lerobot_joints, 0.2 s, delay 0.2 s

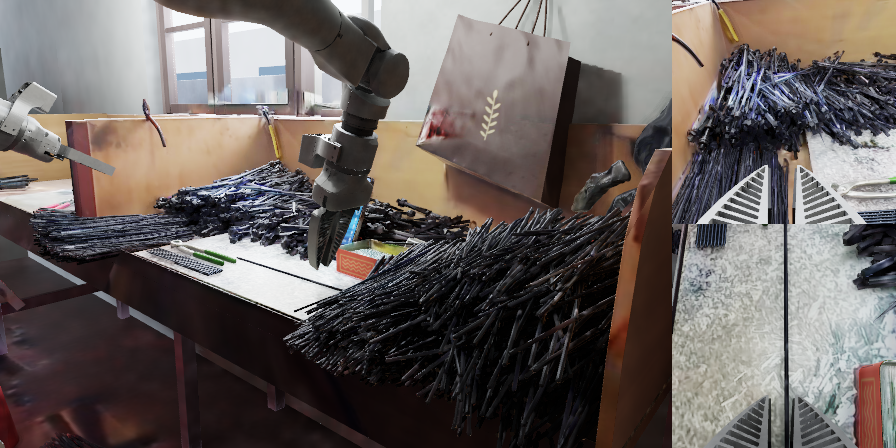R joints 22 -44 -86 -59 16 -9 72, 590 -224 50, -1 33 -94, 100 2 0, 17. L joints 92 5 -9 -163 -5 59 -2, 439 270 181, 88 3 -47, -1 -100 -7, 19. Camera -34 -857 314, 71 67 -22, 69 -72 0
{"right_j1.pos": 22.1, "right_j2.pos": -43.6, "right_j3.pos": -86.3, "right_j4.pos": -59.2, "right_j5.pos": 15.8, "right_j6.pos": -9.1, "right_j7.pos": 71.6, "right_grip.pos": 14, "left_j1.pos": 91.5, "left_j2.pos": 4.5, "left_j3.pos": -8.5, "left_j4.pos": -162.9, "left_j5.pos": -4.7, "left_j6.pos": 59.4, "left_j7.pos": -1.9, "left_grip.pos": 16}

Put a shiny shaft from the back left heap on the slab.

{"right_j1.pos": 21.2, "right_j2.pos": -61.8, "right_j3.pos": -80.4, "right_j4.pos": -72.8, "right_j5.pos": 27.1, "right_j6.pos": -9.6, "right_j7.pos": 72.7, "right_grip.pos": 15, "left_j1.pos": 61.6, "left_j2.pos": 11.9, "left_j3.pos": -3.4, "left_j4.pos": -147.8, "left_j5.pos": -3.0, "left_j6.pos": 76.2, "left_j7.pos": -0.3, "left_grip.pos": 16}
